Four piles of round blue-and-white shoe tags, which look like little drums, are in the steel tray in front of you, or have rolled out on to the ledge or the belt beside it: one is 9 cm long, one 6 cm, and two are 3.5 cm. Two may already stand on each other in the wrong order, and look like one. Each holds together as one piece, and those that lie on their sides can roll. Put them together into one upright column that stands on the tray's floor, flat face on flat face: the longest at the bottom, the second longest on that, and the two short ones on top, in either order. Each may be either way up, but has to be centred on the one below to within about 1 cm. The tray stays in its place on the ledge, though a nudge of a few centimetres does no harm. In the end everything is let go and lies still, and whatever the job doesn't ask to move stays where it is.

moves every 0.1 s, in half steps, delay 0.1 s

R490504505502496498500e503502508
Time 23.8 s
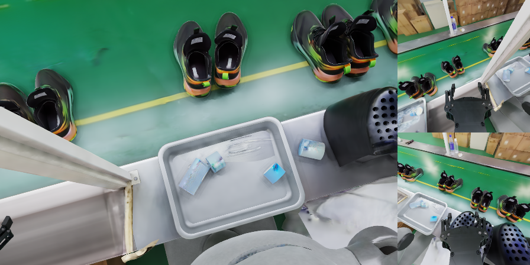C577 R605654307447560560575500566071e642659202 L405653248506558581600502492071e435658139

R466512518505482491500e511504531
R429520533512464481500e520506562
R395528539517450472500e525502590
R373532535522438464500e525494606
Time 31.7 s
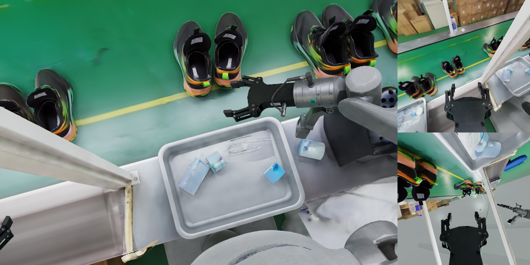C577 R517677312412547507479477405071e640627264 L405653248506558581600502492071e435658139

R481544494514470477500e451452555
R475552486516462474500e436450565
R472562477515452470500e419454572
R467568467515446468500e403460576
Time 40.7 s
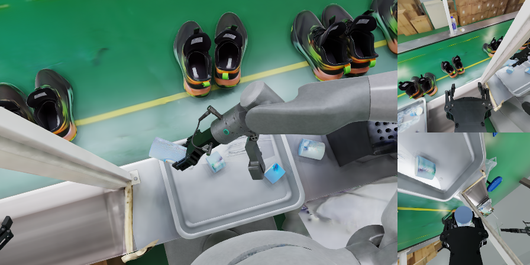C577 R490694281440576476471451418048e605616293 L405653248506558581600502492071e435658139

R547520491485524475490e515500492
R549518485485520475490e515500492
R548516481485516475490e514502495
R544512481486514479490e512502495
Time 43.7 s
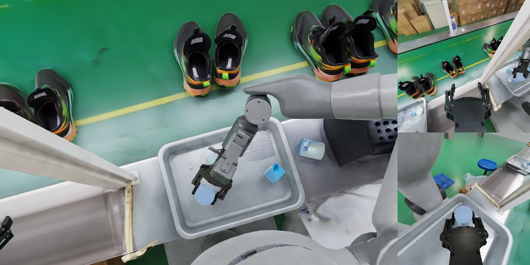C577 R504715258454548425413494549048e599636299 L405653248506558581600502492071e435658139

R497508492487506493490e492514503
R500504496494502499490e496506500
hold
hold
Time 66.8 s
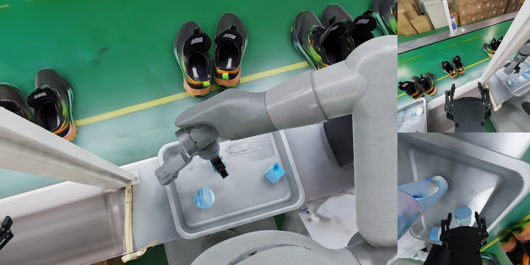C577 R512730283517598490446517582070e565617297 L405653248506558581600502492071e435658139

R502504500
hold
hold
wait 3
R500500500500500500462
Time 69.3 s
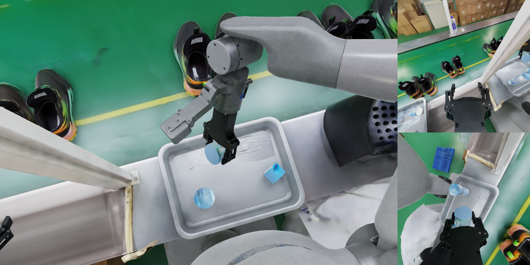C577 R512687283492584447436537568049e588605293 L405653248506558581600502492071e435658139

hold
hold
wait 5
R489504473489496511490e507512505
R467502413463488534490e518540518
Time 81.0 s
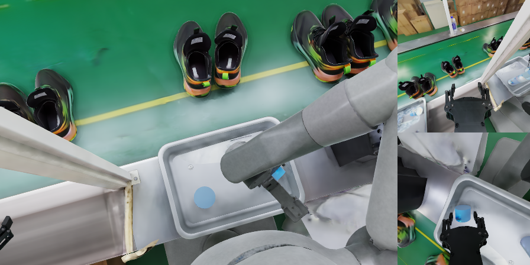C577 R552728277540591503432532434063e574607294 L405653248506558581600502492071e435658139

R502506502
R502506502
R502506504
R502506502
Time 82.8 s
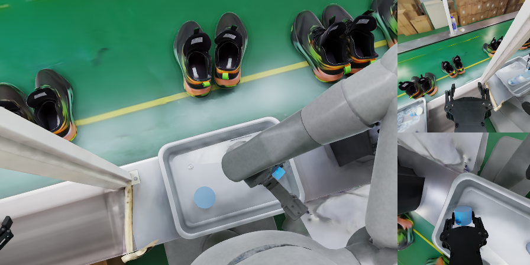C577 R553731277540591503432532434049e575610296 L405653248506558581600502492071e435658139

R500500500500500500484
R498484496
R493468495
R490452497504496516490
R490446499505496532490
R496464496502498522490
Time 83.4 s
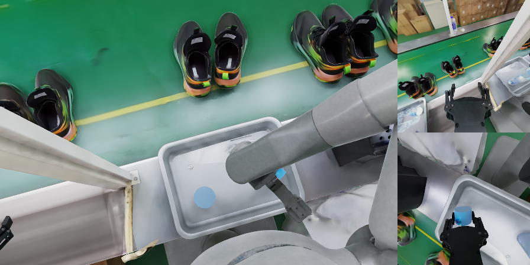C577 R551724276534594505431528433049e580605294 L405653248506558581600502492071e435658139

R498486498501500508490
hold
hold
hold
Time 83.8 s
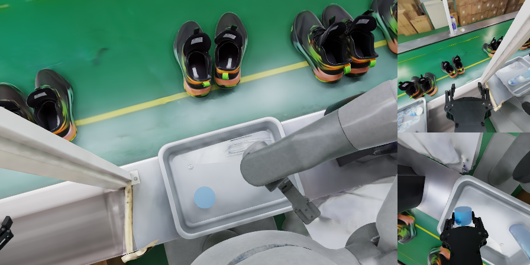C577 R551721276528596505430524433049e588602291 L405653248506558581600502492071e435658139

hold
R494500503e502500500
R484504506501500508490e504502500
R469510511502500516490e510504501
R455512515502500522490e516508502
R440512520503500530490e520512502
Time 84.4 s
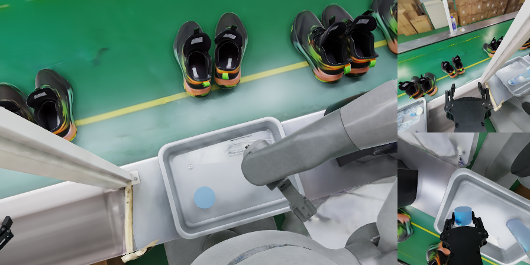C577 R546722278519598507428519433049e589603291 L405653248506558581600502492071e435658139

R424508524504498538490e526514503
R414504527504496542490e530516503
R404496528503494546490e532520503
R396484528503492550490e536522500
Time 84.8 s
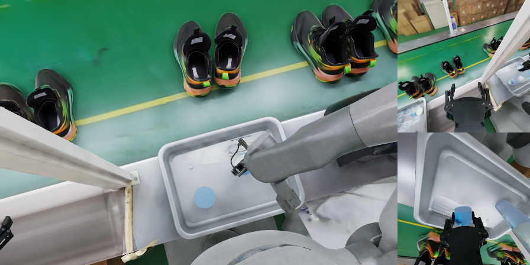C577 R526723284485598510429496430049e596606292 L405653248506558581600502492071e435658139

R394470529505490554490e538522498
R396456522508484558490e540522498
R401442516508480558490e542524496
R412432507508476556490e542526494
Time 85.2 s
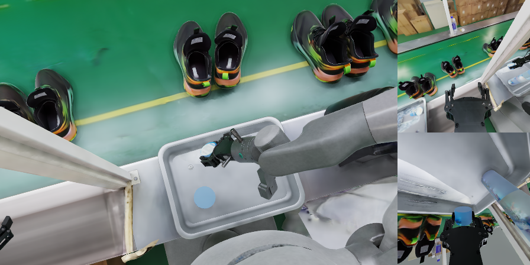C577 R503713289445583511445473421049e604611291 L405653248506558581600502492071e435658139

R424424500509472553490e541528492
R440420488511468551490e541528492
R455418474511466549490e541528488
R474422464513464545490e541526488
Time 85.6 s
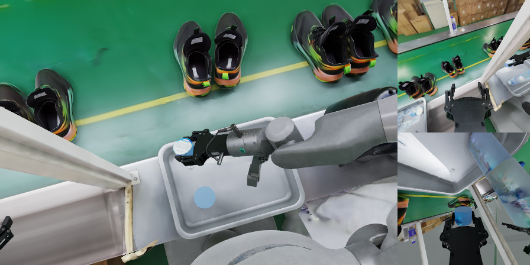C577 R488696285416554498480466408049e612616289 L405653248506558581600502492071e435658139

R492432457516460539490e539526486
R509444449518460534490e537524484
R521454446517460530490e535524484
R532470442517460524490e533522485
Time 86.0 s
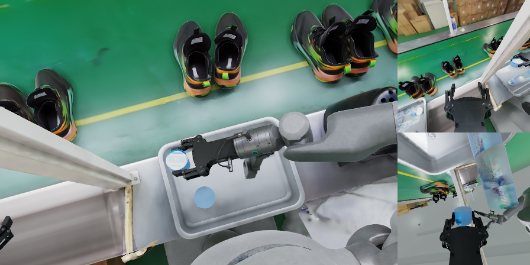C577 R488683275408534478514476404049e619620286 L405653248506558581600502492071e435658139

R539480446516464519490e529520485
R543490449516466515490e526518483
R544498453513470513490e521516486
R541506464513474509490e517514488
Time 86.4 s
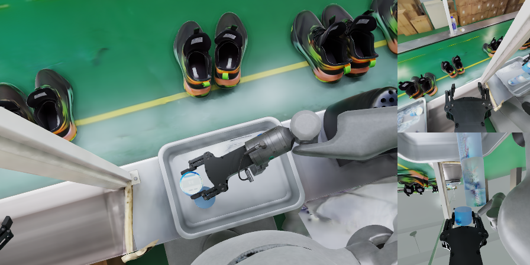C577 R497679263414526457543492410049e624624283 L405653248506558581600502492071e435658139

R535510472511480505490e513512491
R524508481506486503490e509508493
R515506488502492502490e506506495
R506502497e502504498
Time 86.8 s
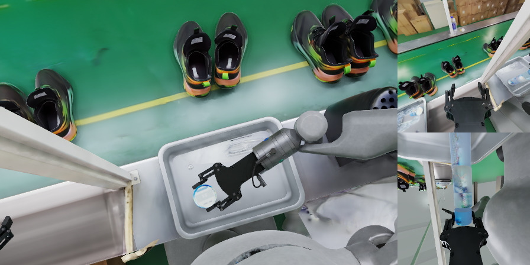C577 R503681257419526447555500417049e627625281 L405653248506558581600502492071e435658139

hold
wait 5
R500502500
R500506500
R500506500
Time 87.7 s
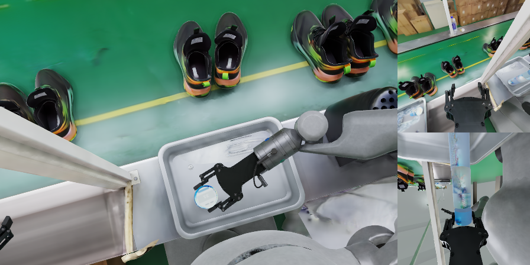C577 R504681257420526446556500417049e627626281 L405653248506558581600502492071e435658139

R498508498e510528497
R498506498e512532495
R500504500
R500506500
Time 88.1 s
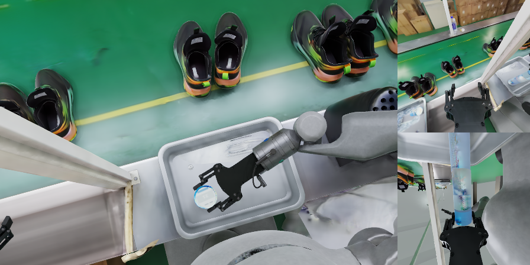C577 R503682257420526446556500417049e628630281 L405653248506558581600502492071e435658139

R500506500
R500506498
R500506498e504516498
R500508498e504516498
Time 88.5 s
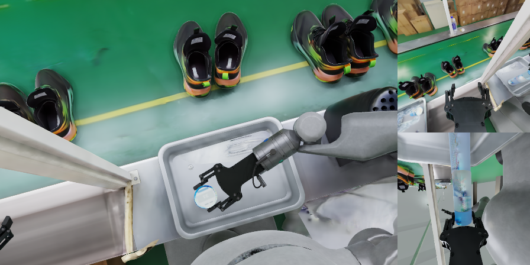C577 R504683257420526446556500417049e629631281 L405653248506558581600502492071e435658139

R500506500
R500506500
R500506500
R500508500
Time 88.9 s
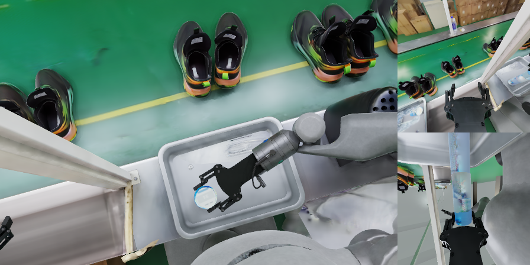C577 R504684257420525446556500417049e629633281 L405653248506558581600502492071e435658139

R500508500
R500500500
R500500500500500500490
hold
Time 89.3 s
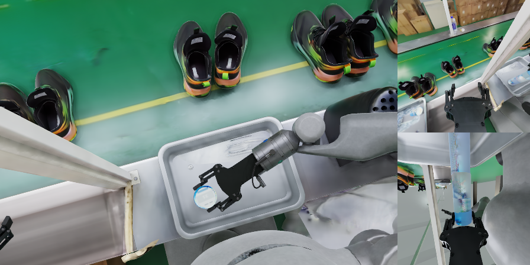C577 R503684257419525446556500417049e629633281 L405653248506558581600502492071e435658139

hold
hold
R500502500500500500523
R500502500500500500523
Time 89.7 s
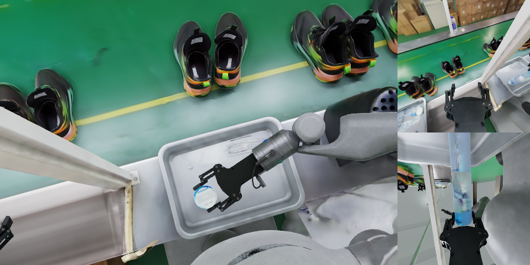C577 R503684257419525446556500417050e629633281 L405653248506558581600502492071e435658139

R500502500500500500518
hold
hold
hold
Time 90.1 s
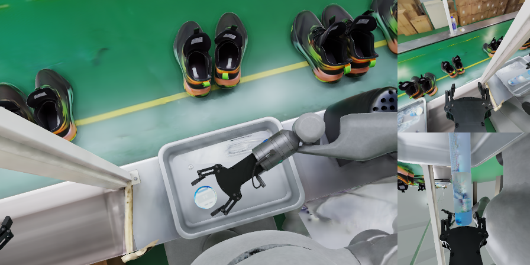C577 R503684257419525446556500417070e630633280 L405653248506558581600502492071e435658139

hold
R502482500
R502464502
R523442514
R545432524
R528454521
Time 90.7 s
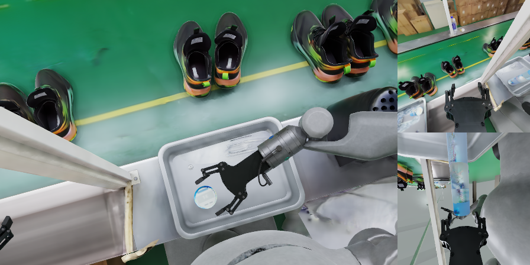C577 R507677258420525445556499417070e632632277 L405653248506558581600502492071e435658139

R505482510
R500496500
hold
hold
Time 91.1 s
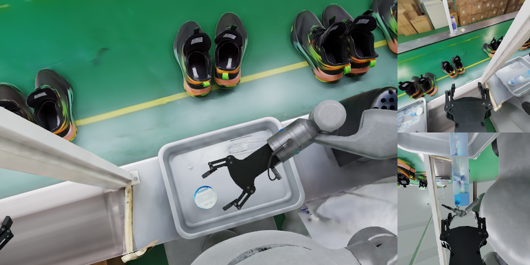C577 R509673260419525446555500417070e636631273 L405653248506558581600502492071e435658139

hold
hold
hold
hold
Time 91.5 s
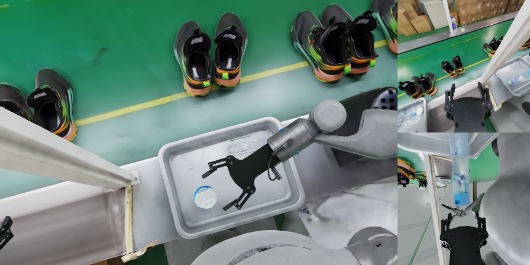C577 R509673260419525446556500417070e636631273 L405653248506558581600502492071e435658139

hold
hold
hold
hold
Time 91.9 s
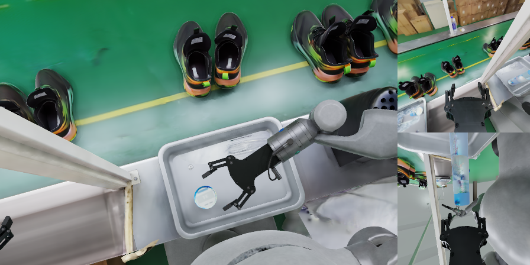C577 R509673260419525446556500417070e636631273 L405653248506558581600502492071e435658139

hold
hold
hold
hold
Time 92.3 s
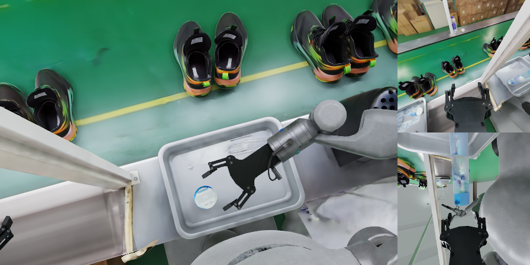C577 R509673260419525446556500417070e636631273 L405653248506558581600502492071e435658139

done
